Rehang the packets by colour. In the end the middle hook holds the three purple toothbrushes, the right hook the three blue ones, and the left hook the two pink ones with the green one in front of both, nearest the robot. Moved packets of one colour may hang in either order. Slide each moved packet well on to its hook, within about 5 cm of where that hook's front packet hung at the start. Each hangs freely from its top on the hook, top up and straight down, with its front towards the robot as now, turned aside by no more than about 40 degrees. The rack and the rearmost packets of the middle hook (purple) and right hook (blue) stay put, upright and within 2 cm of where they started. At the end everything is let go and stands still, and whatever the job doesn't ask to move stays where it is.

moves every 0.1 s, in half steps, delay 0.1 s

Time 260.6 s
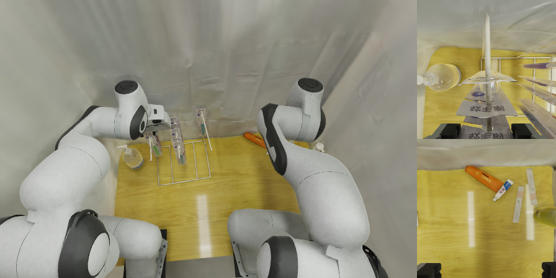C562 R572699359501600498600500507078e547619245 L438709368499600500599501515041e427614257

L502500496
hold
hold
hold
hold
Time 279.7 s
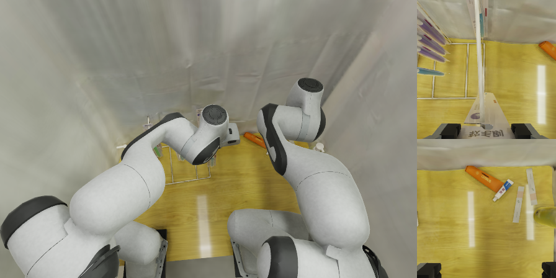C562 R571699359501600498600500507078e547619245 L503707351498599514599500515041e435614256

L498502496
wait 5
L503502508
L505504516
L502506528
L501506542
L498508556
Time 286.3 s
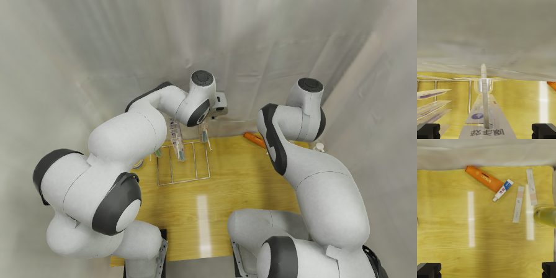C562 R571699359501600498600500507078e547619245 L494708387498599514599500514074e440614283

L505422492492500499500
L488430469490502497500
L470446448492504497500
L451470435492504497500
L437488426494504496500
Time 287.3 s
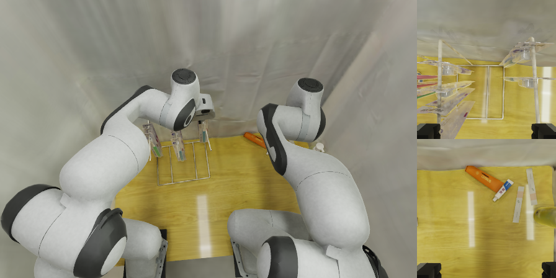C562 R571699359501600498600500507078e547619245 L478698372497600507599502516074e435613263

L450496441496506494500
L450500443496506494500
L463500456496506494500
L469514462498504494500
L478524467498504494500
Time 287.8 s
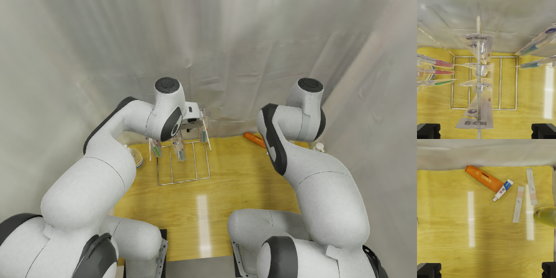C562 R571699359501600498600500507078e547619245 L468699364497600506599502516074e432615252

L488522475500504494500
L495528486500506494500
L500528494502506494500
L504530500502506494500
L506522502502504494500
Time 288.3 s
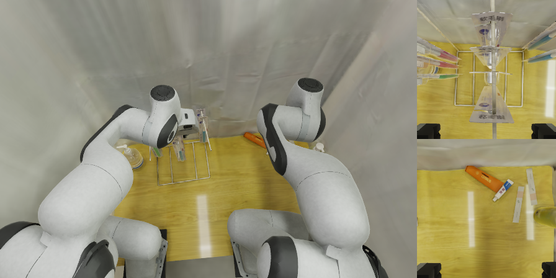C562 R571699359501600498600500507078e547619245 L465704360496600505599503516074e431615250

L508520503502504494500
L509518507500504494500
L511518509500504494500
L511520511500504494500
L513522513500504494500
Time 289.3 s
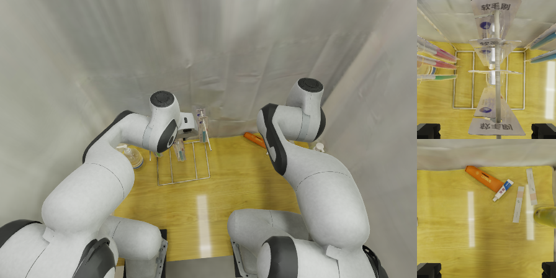C562 R571699359501600498600500507078e547619245 L465708360497600506599502516074e432615251

L515510515498504496500
L515508515498504496500
L515508515498504496500
L513508513498504496500
L513504511
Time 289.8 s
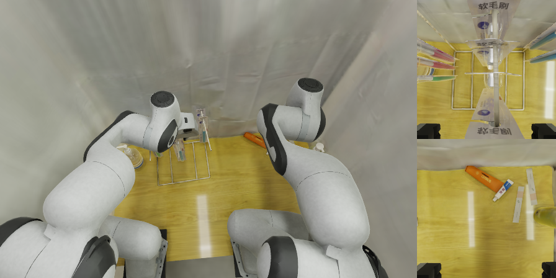C562 R571699359501600498600500507078e547619245 L466709361498600506599501515074e432615252

L509500507
L504498506
hold
hold
L498498496
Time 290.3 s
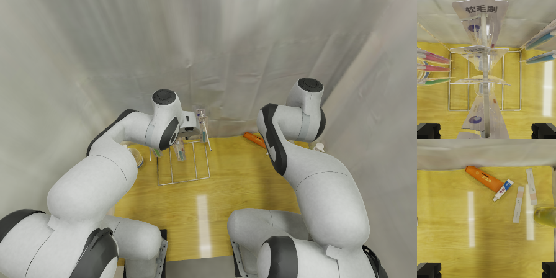C562 R571699359501600498600500507078e547619245 L467710363499600505599500514074e432614255

L498498496
L498498496
L496498496
L496498496
L496498496
L496498496
L496498496
L498498496
L498498496
L498498496
L498498496
L498498494
L498498494500500500495
L498498496500500500495
L498500496500500500495
L500500496500500500495
L500502498500500500495
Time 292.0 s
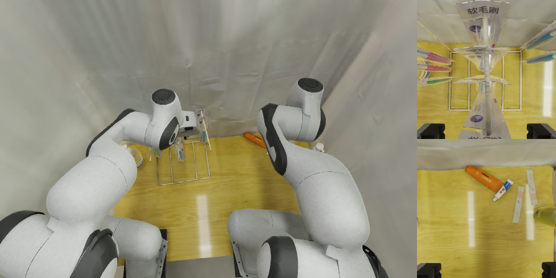C562 R571699359501600498600500507078e547619245 L467709362499600505599500514057e432614254

L500502498500500500495
L500502500500500500495
L500500500500500500495
L500500502500500500495
L500500502500500500495
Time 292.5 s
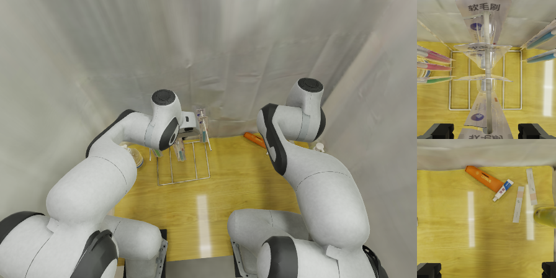C562 R571699359501600498600500507078e547619245 L467709362499600505599501514043e432614254

L500500502500500500495
L500500502500500500495
L500500502500500500495
L500500502500500500495
L500500502500500500495
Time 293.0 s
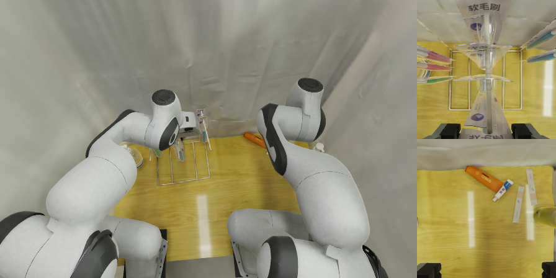C562 R571699359501600498600500507078e547619245 L467709362499600505599501514041e432614254

L500500502500500500495
L502494504500500500507
L505486508
L502488504
L498488500
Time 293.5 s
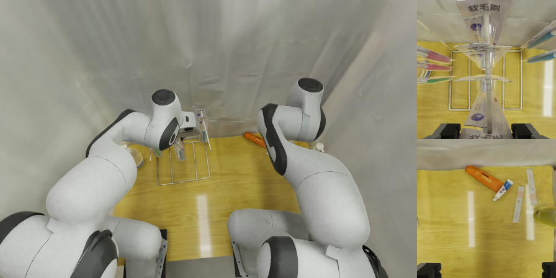C562 R571699359501600498600500507078e547619245 L467709362499600505599500514041e432614254

L499490486
L500492474
L503494462
L507496449
L510498443
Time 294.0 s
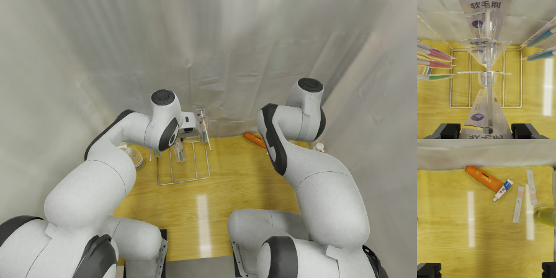C562 R571699359501600498600500507078e547619245 L467708359499600504599501514041e432615250

L512498439
L514498437
L514498437
L514496437
L516496439
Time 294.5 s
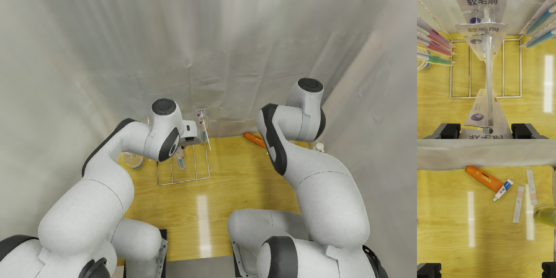C562 R571699359501600498600500507078e547619245 L468708350499600504599501512041e430618242

L516496439
L516496439
L520496437
L524496436
L537496449
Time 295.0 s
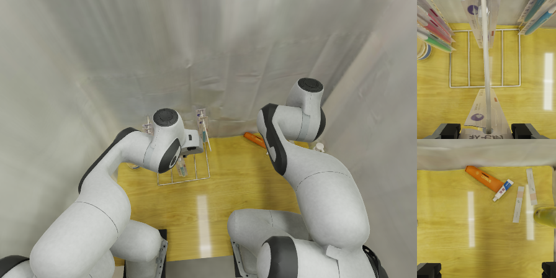C562 R571699359501600498600500507078e547619245 L471708341499600504599501512041e427621234

L550496465
L571496483
L588496498
L587496508
L601498517
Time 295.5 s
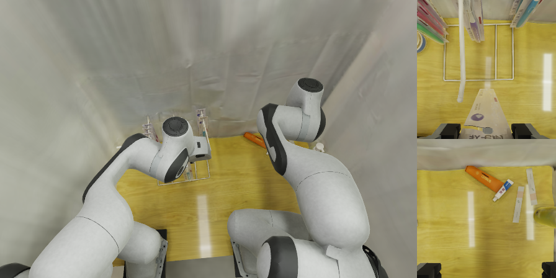C562 R571699359501600498600500507078e547619245 L480707336498600507599501512041e426623232

L610502521
L620504524496496496500
L620506522494496496500
L614508520494496496500
L593510518494496498500
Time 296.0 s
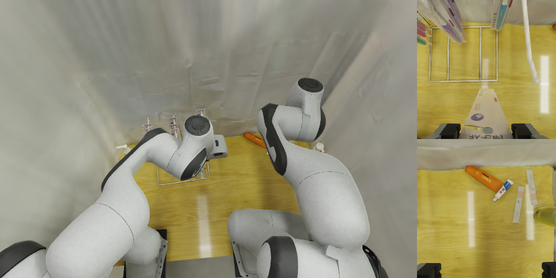C562 R571699359501600498600500507078e547619245 L495706338498600507599501512041e430619239

L572510527496496498500
L552508535
L537506542
L527506538
L519506539
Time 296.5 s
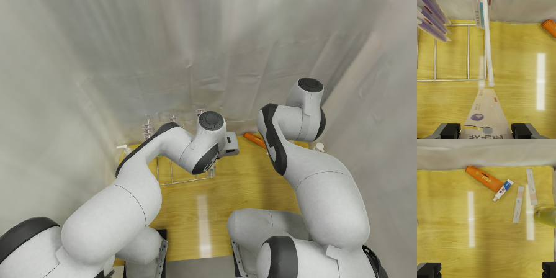C562 R571699359501600498600500507078e547619245 L502706340500600505599499512041e434616247

L515506537
L511506537
L510504533
L510504531
L510504533
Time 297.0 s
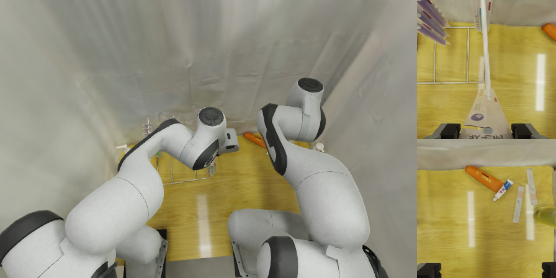C562 R571699359501600498600500507078e547619245 L502706343500600505599500513041e435615250

L508504532
L506504532
L508506528
L510506525
L512506523
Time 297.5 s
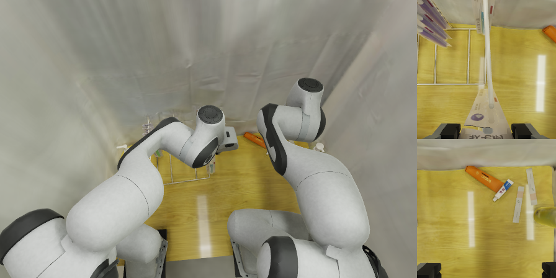C562 R571699359501600498600500507078e547619245 L502706344500600505599500514041e435615251

L512506523
L512504523
L511506519
L511506513
L508506505
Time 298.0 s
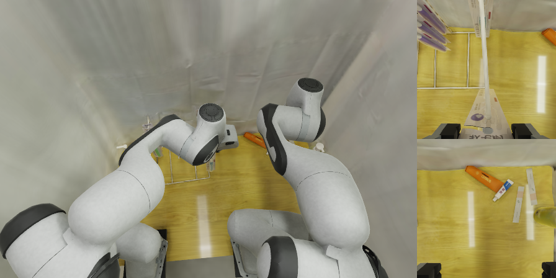C562 R571699359501600498600500507078e547619245 L502707348499600506599500513041e436615253

L506502498
L504498494
L499496492
L497494492
L496494494
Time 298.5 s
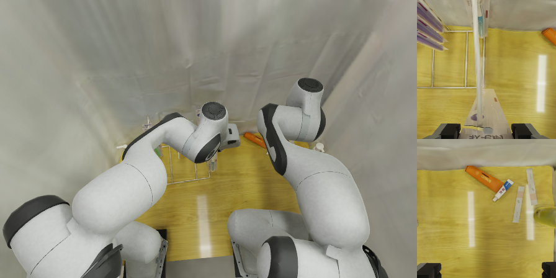C562 R571699359501600498600500507078e547619245 L504708348499600505599500514041e436614256

L494496496
L494496496
L494496496
L494496496
L494496496
L494498496
L494500496
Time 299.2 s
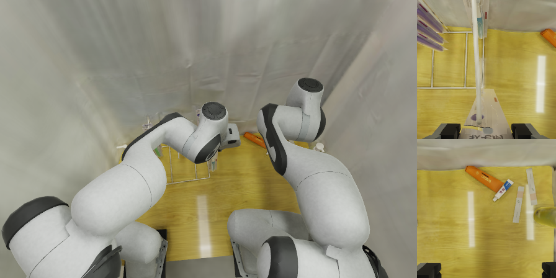C562 R571699359501600498600500507078e547619245 L504707348499600506599500514041e436614255

L494504496
L496504496
L498502498
hold
hold
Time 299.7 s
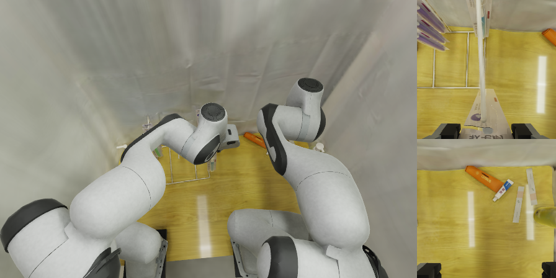C562 R571699359501600498600500507078e547619245 L503707347499600506599501514041e436614255

hold
L502500504
L503500508
L503500512
L503500514
L503500518
L501500522
L498500524
L496500524
L498500522
L501502520
L503502518
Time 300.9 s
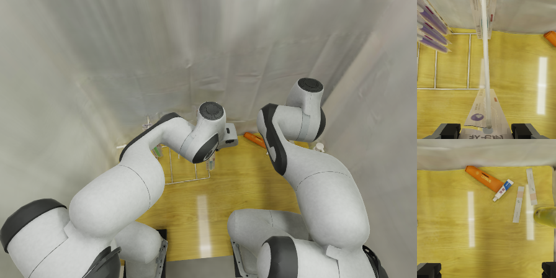C562 R571699359501600498600500507078e547619245 L501707349498600506599501515041e436614255

L505502516
L505502516
L505502516
L505502516
L507502514
L509504511
L509506507
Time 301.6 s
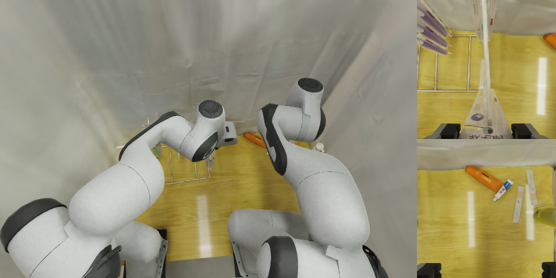C562 R571699359501600498600500507078e547619245 L501706350499600506599500514041e436614256

L506506504
L504504500
hold
hold
L498496496
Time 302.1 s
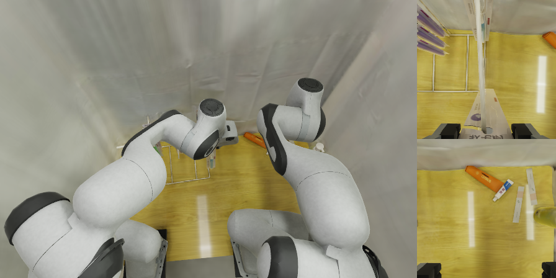C562 R571699359501600498600500507078e547619245 L502707351499600505599500514041e437614258

L498498496
L498498496
L498498496
L498498496
L498498496
L498498498
L498498498
L498498498
L498498498
L496498498
L498500506
L501502516
L498504530
L497506540
L497508550
L500510556
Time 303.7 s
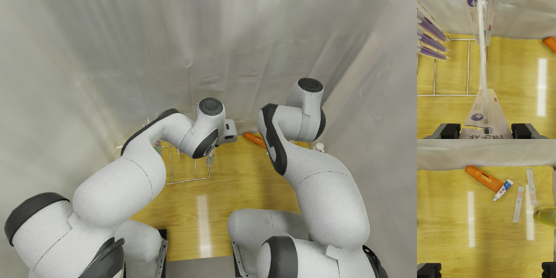C562 R571699359501600498600500507078e547619245 L501706354498600508599501515041e437614259

L504514562494502498500
L504518566494502498500
L505518568492502497500
L503518568492502497500
L503518568494502498500
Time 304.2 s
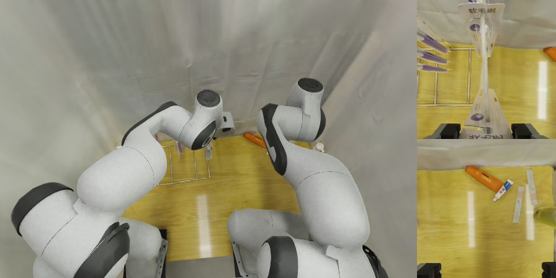C562 R571699359501600498600500507078e547619245 L499707363498600508599500514041e439613265

L503518568494500498500
L502518566494500498500
L502516564494500498500
L504516552494502498500
L501516548494502498500
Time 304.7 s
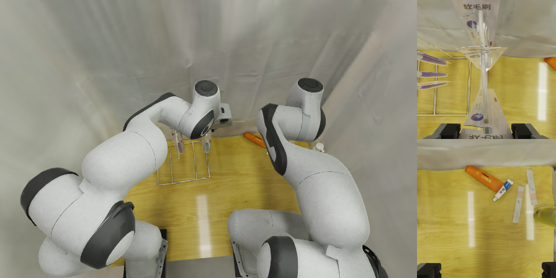C562 R571699359501600498600500507078e547619245 L498707372498600508599501514041e440613272

L501516544494502498500
L501516542
L501516540
L499516538
L498516534
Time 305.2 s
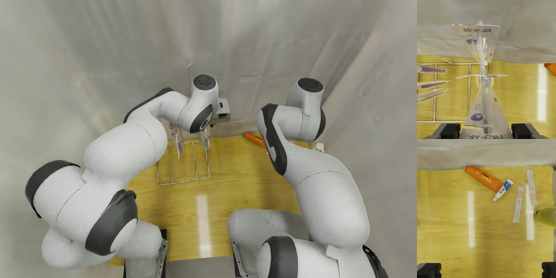C562 R571699359501600498600500507078e547619245 L497707377499600508599500514041e440614276

L494516530
L492516527
L494516522
L497516518
L501516516
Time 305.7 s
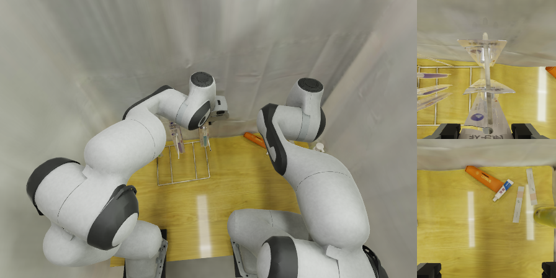C562 R571699359501600498600500507078e547619245 L495707379499600507599500514041e440614278

L501516516
L501516516
L501516516
L501516514
L503512510
L504506506
L504500500
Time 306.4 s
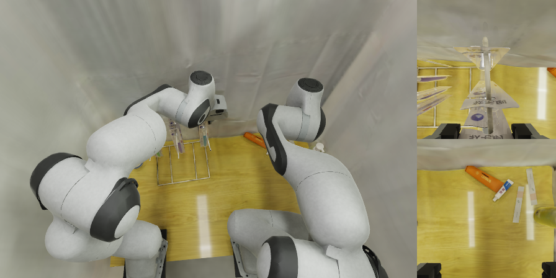C562 R571699359501600498600500507078e547619245 L495709381499600505599500514041e440614281

L504496494
L501496492
L501496492
L501496492
L500496494
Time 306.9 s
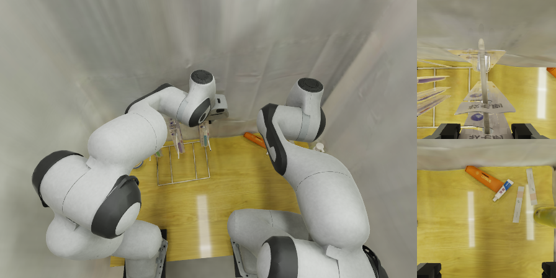C562 R571699359501600498600500507078e547619245 L495709381499600505599500513041e440614282

L498496496
L496496496
L496496496
L496496496
L496496496
L498496496
L498498496
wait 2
L498502496
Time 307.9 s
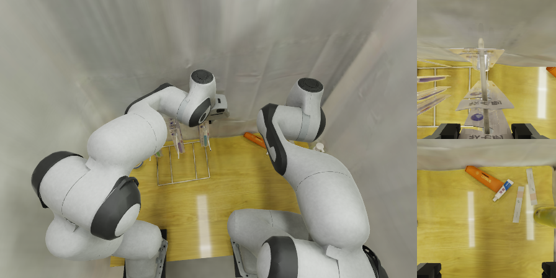C562 R571699359501600498600500507078e547619245 L495709381499600505599500513041e440614282

L498502496
L500502498
hold
hold
hold
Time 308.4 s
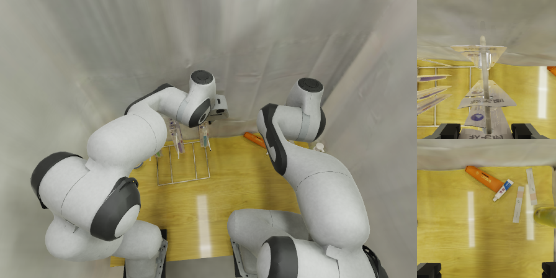C562 R571699359501600498600500507078e547619245 L495709381499600505599501513041e440614281

hold
L500500502500498500533
L500500502500498500533
L502486506500500500523
L507472512
L502448504
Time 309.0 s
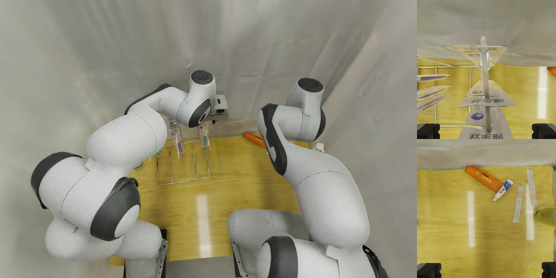C562 R571699359501600498600500507078e547619245 L495708381499600505599500514075e440614280

L500428496
L488426471
L483434451
L485454451
L484470447
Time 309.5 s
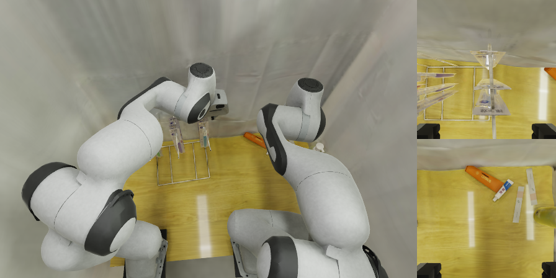C562 R571699359501600498600500507078e547619245 L493697377497600506599502515074e439613273

L484482449498504496500
L485488453496504496500
L487488459496504496500
L490488465496506496500
L494492474496506494500
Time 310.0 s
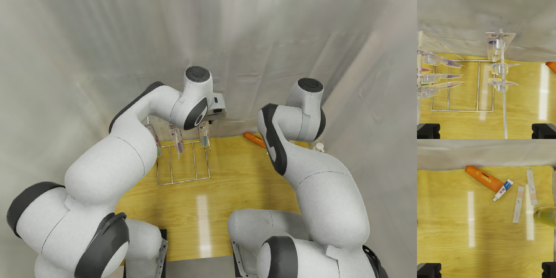C562 R571699359501600498600500507078e547619245 L491693370497600507599502516074e437613264

L496494476496506494500
L498496476496506496500
L498498476496506496500
L498496474496506496500
L498496476496506496500
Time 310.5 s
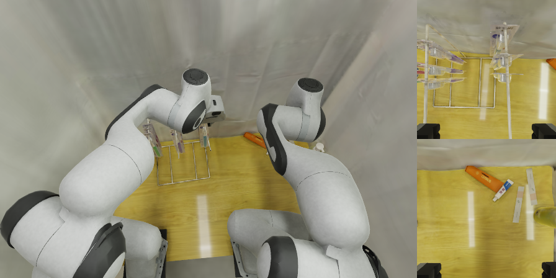C562 R571699359501600498600500507078e547619245 L490693367497600507599502516074e436614260

L499496482496506496500
L501498486496506496500
L501500490496506494500
L504500494496506494500
L502500494496506496500
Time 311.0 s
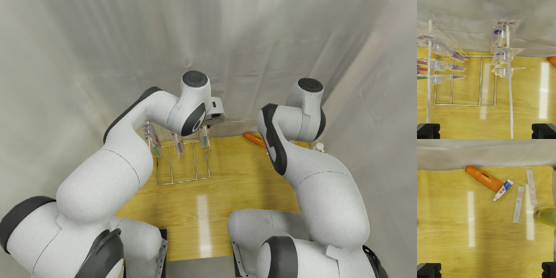C562 R571699359501600498600500507078e547619245 L490692365497600507599502516074e436614258

L504500496496506496500
L502500496498504496500
hold
hold
hold
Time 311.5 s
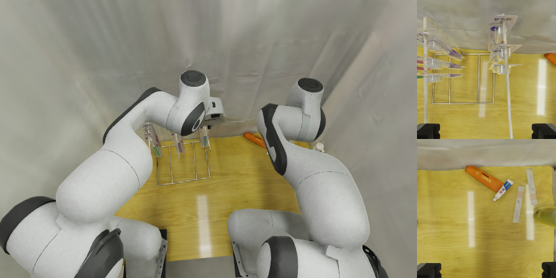C562 R571699359501600498600500507078e547619245 L490692364499600505599500514074e436614258

hold
hold
hold
hold
hold
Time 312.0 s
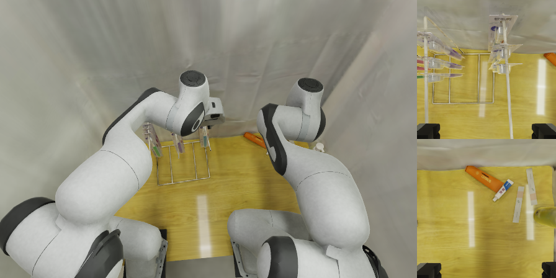C562 R571699359501600498600500507078e547619245 L490692364499600505599500514074e436614258

hold
hold
hold
hold
hold
